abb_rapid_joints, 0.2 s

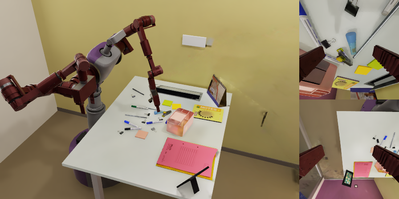R joints 118 25 -43 -113 137 116 -135, 182 -473 417, 0 1 -100, -1 100 1, 92. L joints 116 -111 -105 -94 24 -23 -78, 396 105 75, 17 8 -98, -51 86 -2, 92. Camera 918 -1470 1279, -29 77 -56, 94 35 0
T_ROB_R: MoveAbsJ [118.3,25.5,-42.7,-112.7,137.0,116.0,-134.6], vmax, fine, tool0;
T_ROB_R: g_MoveTo 92.0;
T_ROB_L: MoveAbsJ [116.2,-110.8,-105.4,-94.1,24.1,-23.4,-78.0], vmax, fine, tool0;
T_ROB_L: g_MoveTo 92.0;

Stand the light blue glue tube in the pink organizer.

T_ROB_L: MoveAbsJ [116.8,-111.5,-105.3,-94.1,20.7,-24.8,-82.3], vmax, fine, tool0;
